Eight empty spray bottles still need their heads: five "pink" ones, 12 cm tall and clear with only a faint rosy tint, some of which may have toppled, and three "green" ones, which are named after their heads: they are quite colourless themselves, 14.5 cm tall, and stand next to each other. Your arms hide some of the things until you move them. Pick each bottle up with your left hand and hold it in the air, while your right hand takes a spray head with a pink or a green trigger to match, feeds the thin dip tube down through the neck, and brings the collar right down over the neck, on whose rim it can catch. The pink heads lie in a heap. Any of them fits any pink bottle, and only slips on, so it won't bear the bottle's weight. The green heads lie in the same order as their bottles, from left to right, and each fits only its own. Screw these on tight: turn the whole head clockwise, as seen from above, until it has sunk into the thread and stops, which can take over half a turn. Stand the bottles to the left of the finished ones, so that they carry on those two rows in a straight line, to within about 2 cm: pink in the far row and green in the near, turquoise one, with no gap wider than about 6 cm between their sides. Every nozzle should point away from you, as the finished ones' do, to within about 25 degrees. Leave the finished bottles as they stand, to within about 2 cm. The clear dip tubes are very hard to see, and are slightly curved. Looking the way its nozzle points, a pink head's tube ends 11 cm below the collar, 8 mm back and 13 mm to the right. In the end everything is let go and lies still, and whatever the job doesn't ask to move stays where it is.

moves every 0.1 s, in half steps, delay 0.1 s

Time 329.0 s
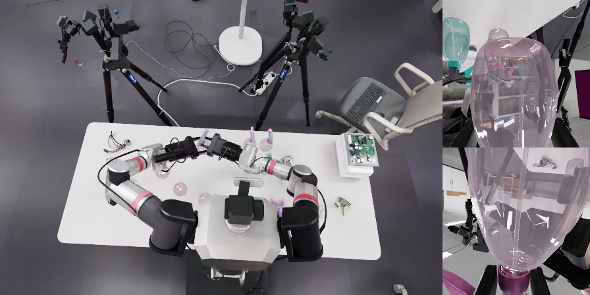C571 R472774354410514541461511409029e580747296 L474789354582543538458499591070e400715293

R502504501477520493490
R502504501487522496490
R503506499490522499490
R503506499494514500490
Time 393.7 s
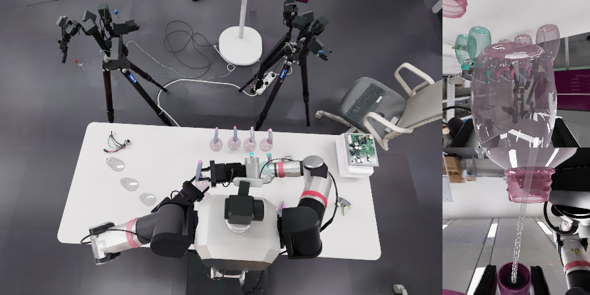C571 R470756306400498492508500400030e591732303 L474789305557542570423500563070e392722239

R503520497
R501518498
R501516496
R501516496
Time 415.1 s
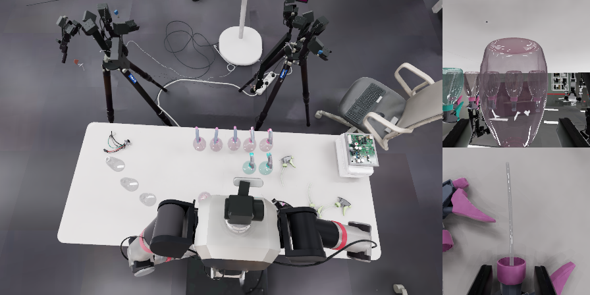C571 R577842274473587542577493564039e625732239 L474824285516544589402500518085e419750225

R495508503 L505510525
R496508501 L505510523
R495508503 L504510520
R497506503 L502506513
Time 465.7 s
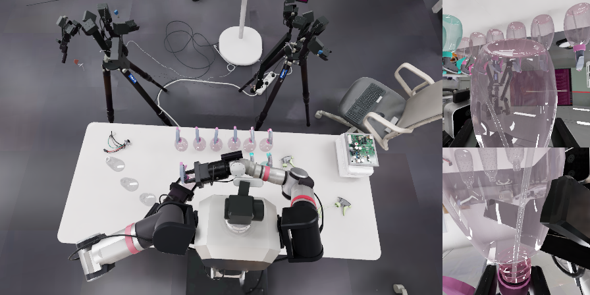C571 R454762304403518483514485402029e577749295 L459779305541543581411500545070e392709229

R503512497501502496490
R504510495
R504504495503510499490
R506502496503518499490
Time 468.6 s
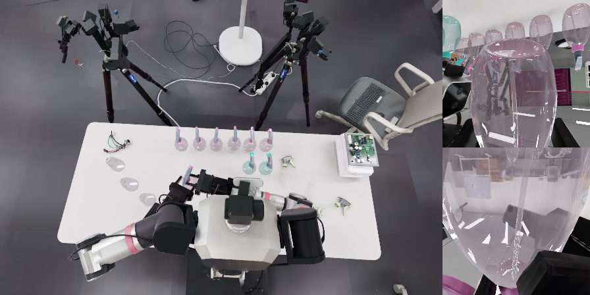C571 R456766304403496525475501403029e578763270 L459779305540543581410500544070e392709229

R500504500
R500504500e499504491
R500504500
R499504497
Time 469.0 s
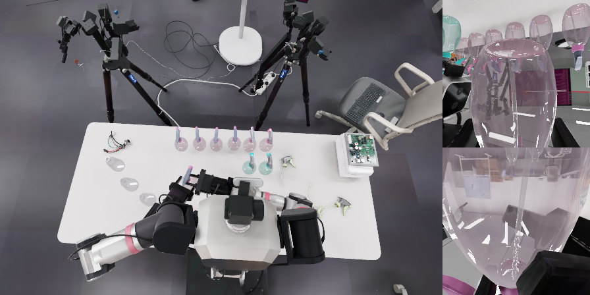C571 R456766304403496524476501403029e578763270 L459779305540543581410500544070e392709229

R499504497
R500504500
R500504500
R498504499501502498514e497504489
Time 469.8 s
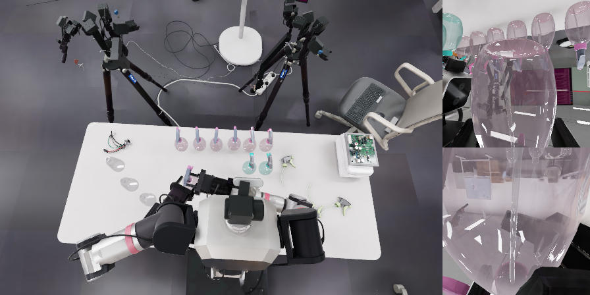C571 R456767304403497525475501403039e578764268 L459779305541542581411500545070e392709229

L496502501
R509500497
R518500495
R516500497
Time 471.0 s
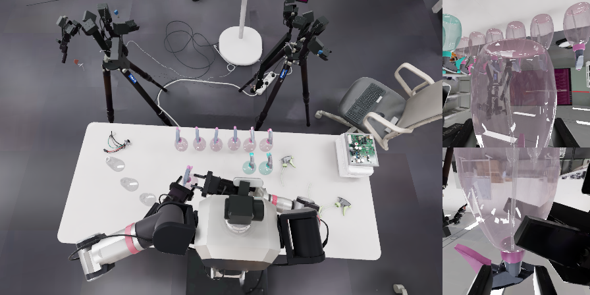C571 R465764301403497525475501403039e586763265 L459779305540543581410500545070e392709229

R520482496
R513490498
R504496499
hold
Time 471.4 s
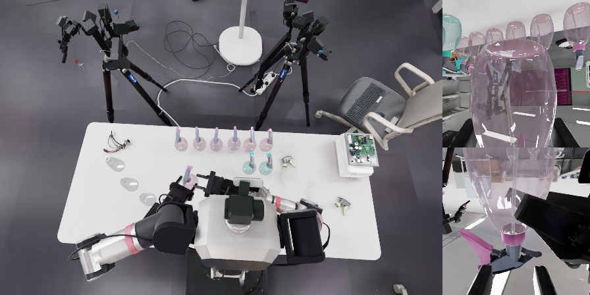C571 R467762301403497525475501403039e590762262 L459779305540543581410500544070e392709229

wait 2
R534520511510504488500e527492488
R600558530527510462500e574472467
R616566531529510457500e582464461
R562532516516506478500e542480480
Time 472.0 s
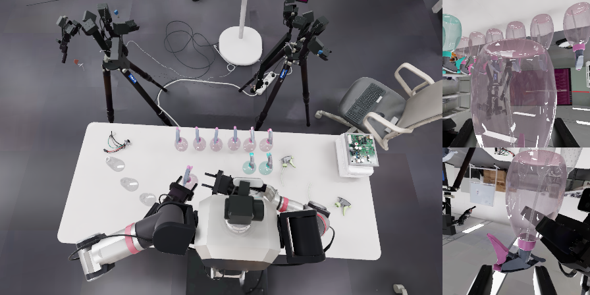C571 R483771305406513530473520406039e597759259 L459779305540543581410500544070e392709229

R514506502
hold
hold
hold
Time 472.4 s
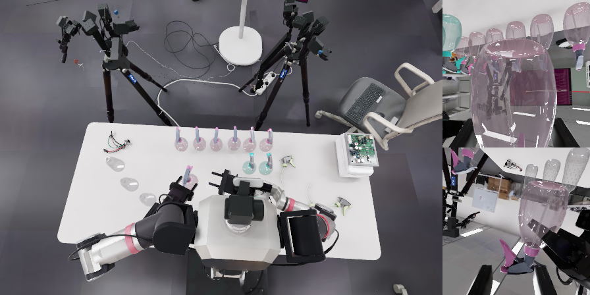C571 R484771305406514531472522407039e602757257 L459779305540543581410500544070e392709229

R510512503502500494500e506496500
R541552509511504480500e521488486
R587604515524508459500e541474469
R639650511533506437500e559460454
R688670497538500420500e570442445
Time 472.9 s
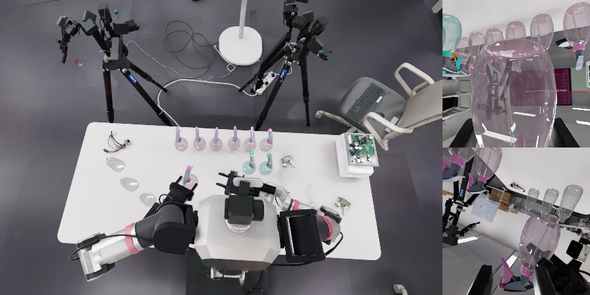C571 R501790308414533538479544413039e609751252 L459779305540543581410500544070e392709229

R734678476539490405500e574426440
R768666451537476396500e573412443
R792640428532462393500e568398452
R800600409523446394500e558390462
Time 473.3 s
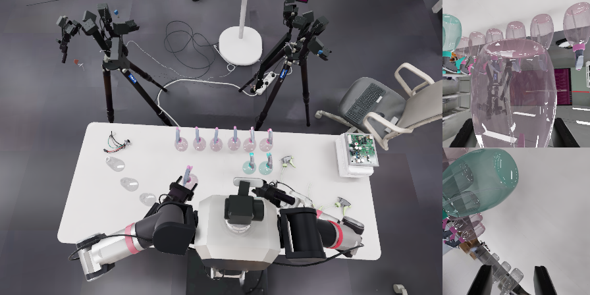C571 R554824299447574542535564431039e623735242 L459779305540543581410500544070e392709229

R791560404514436397500e548390475
R768522409506434408500e537396489
R731494421500434422500e525406500
R688478436493440437500e518422508
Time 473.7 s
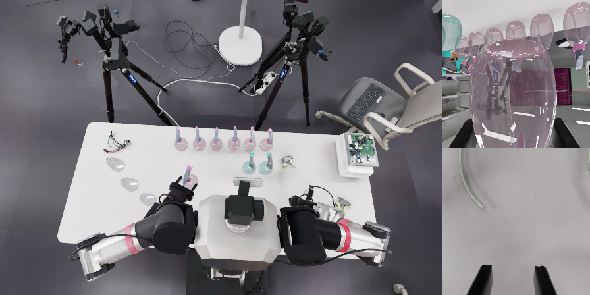C571 R610831280488594532592523468039e631715238 L459779305540543581410500544070e392709229

R634476457493454456500e512444510
R579482477496472473500e506468508
R530492491497490491500e501488503
R507498498
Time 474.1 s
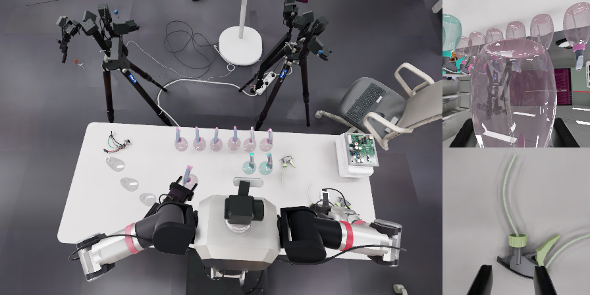C571 R629827275502596527600501490039e633706239 L459779305540543581410500544070e392709229

hold
hold
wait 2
L497504503502500501490e501504498
L488512517504500506490e503514499
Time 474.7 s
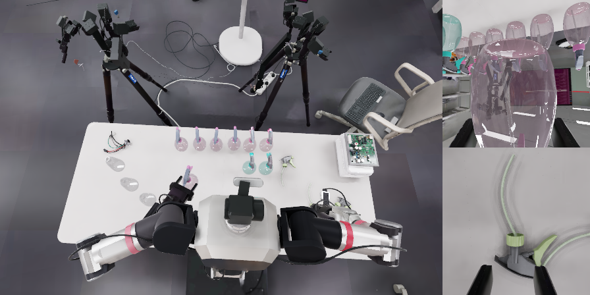C571 R629827274502596527599501490039e633705239 L459779305540543581410500545070e392711229

L475522538509500511490e507528498
L460530561513500517490e511540499
L443536578516498522490e514552502
L427538596517494526490e519562506
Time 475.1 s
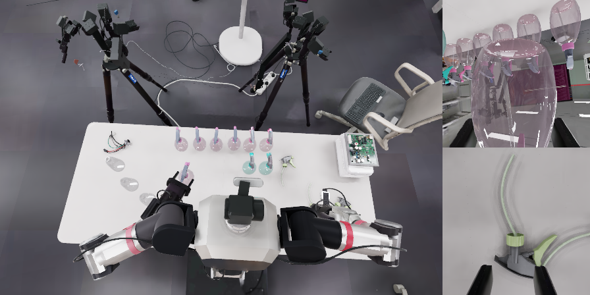C571 R629827274502596527599501490039e633705239 L450786316535541584411485544070e394718229

L412536610515490526490e524572512
L400530621515486524490e527578519
L390526627515480519490e535584528
L385522623510476514490e541586536
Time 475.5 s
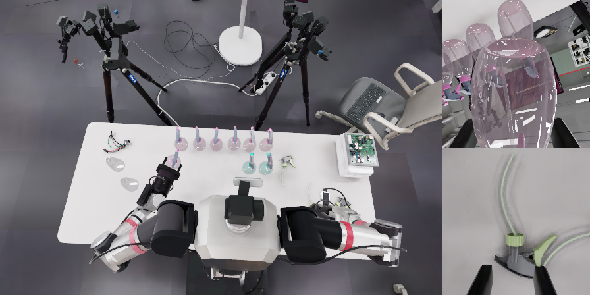C571 R629827274502596527599501490039e633705239 L430793339519537591412466533070e400732232

L384522612506474508490e545584544
L392524600504472499490e551580552
L408532584501472492490e555574558
L429540570499476485490e558566563
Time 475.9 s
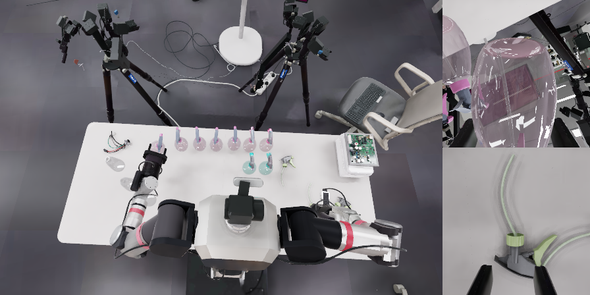C571 R629827274502596527599501490039e633705239 L407800359501536593408463515070e410748242

L456548557497478476490e566562563
L481556546496482472490e566552563
L504558539496486472490e558538563
L525554533497490470490e554530555
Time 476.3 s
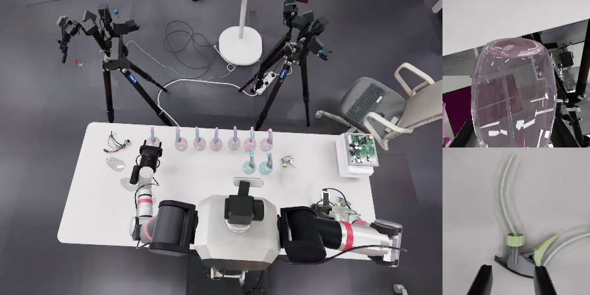C571 R629827274502596527599501490039e633705239 L401811368495540592402481504070e421758253

L540548527496494472490e549522549
L543540522498496474490e542516541
L539528517498498480490e530510531
L526516510500500487490e519506519
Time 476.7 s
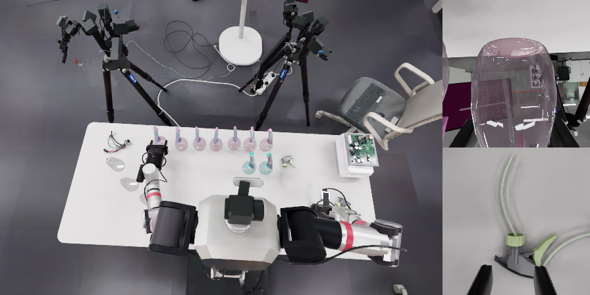C571 R629827274502596527599501490039e633705239 L409820372500543591400498501070e429762261

L512504508e508502509
L505500504
L505498504
L505498504
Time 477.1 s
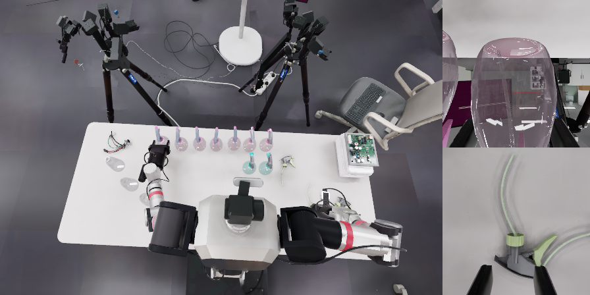C571 R629827274502596527599501490039e633705239 L410821372501542591400500501070e431762263

L505498504
L505498504
L503498503
hold
hold
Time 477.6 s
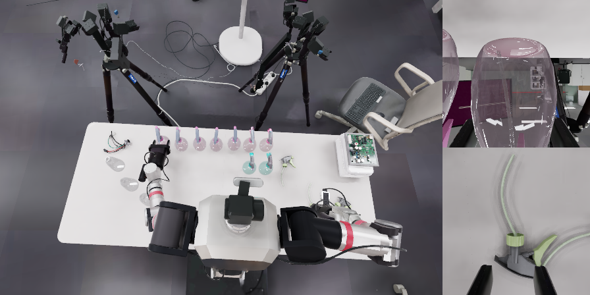C571 R629827274502596527599501490039e633705239 L410821373501542591400500501070e431762264

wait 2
L500510500
L500520500
L500524500
L500520500
L500514500
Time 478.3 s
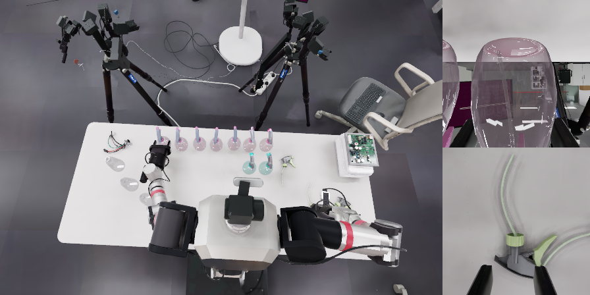C571 R629827274502596527599501490039e633705239 L410824373501542591400500501070e433763267

L498512499
L498508499
L501504498
L501502498500498500516
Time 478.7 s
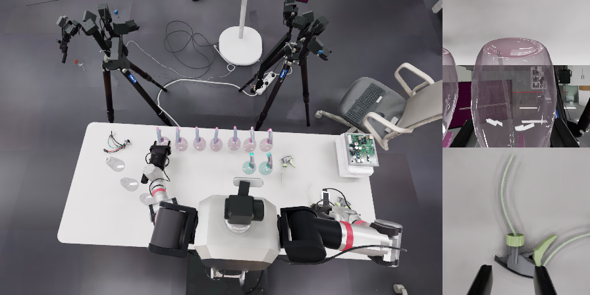C571 R629827274502596527599501490039e633705239 L410826373501542591400500501070e434763269

L501502498500498500516
L499502497498500499514
L497502497
L497502497
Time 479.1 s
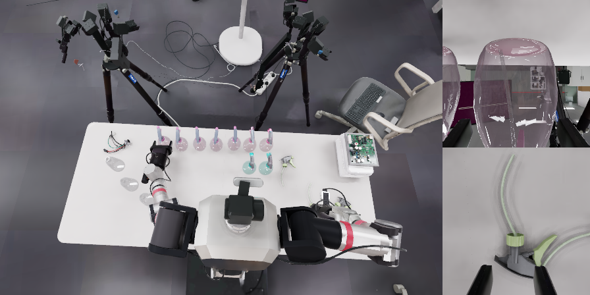C571 R629827274502596527599501490039e633705239 L410826373501542591400501501085e434763268

L499502497
hold
L500496487
L500490479
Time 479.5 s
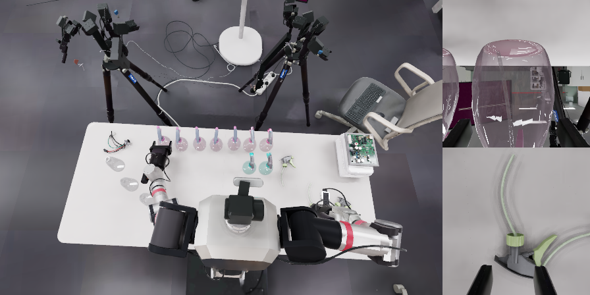C571 R629827274502596527599501490039e633705239 L410825372501542591400501501085e434763267

L499496483
L501492484
L502484482
L499484477
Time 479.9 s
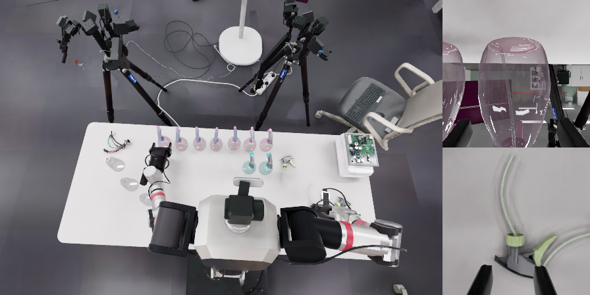C571 R629827274502596527599501490039e633705239 L410823368501542591400501500085e432763261

L499482477
L499482477e469488461
L501482477e466486462
L502484475
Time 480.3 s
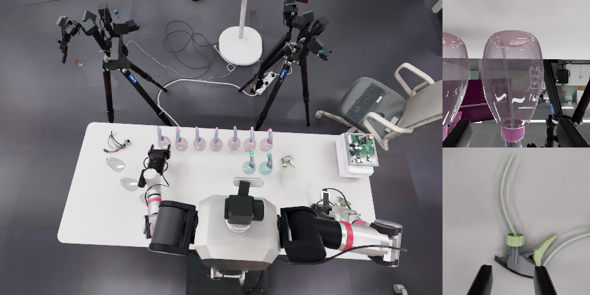C571 R629827274502596527599501490039e633705239 L410819364500542591400501500085e428762253

L501482477
L500490485
L502498494
hold
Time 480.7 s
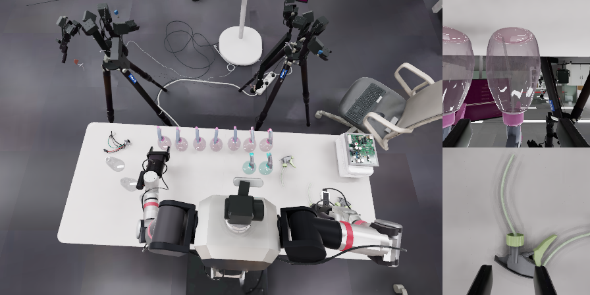C571 R629827274502596527599501490039e633705239 L410817361501542591400500501085e424760248

hold
L499482502505502497500e499500496
L496434505514506490500e491494482
L492376504521512481500e481486467
L494338494524520483500e474478458
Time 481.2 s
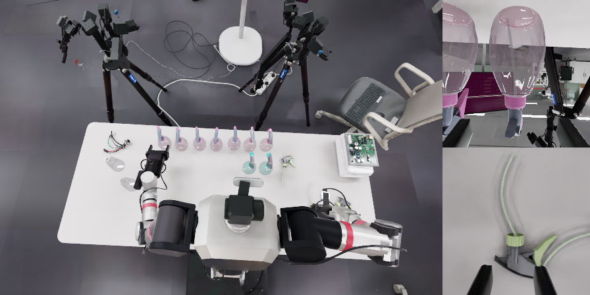C571 R629827274502596527599501490039e633705239 L410804361509534594401508506085e423758245

L502332482525524487500e472474455
L510358474520524492500e477476461
L511410478509516497500e485484474
L506464489504506499500e495494488
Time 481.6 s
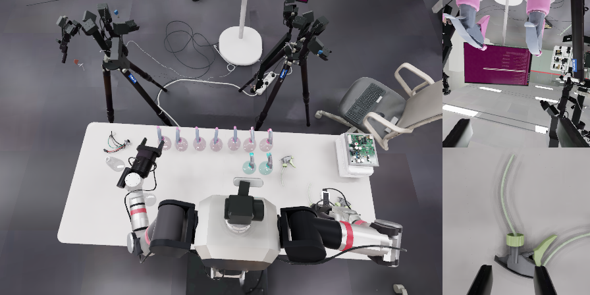C571 R629827274502596527599501490039e633705239 L412776357525520595403513523085e419755238

L503492497
L500500500
hold
hold
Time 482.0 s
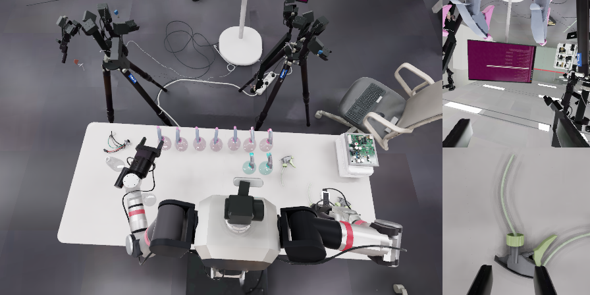C571 R629827274502596527599501490039e633705239 L412775357525520595404512523085e418754236

L474512483496496499500e497496491
L411540438489488501500e495486469
L337560372486478506500e494474446
L295550319487470508500e495464429
L297520294495466509500e498460428
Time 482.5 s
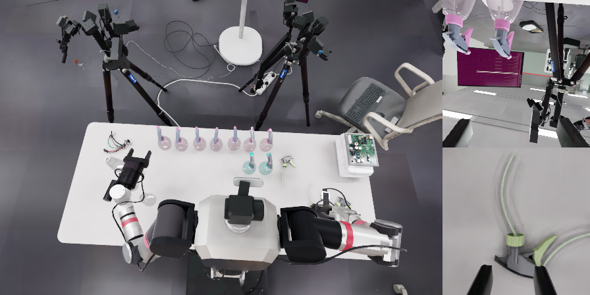C571 R629827274502596527599501490039e633705239 L384783335513527595401510510085e418750228

L332488310503468511500e501462437
L395480370503478509500e503474459
L459490445501490504500e501488484
L493498489
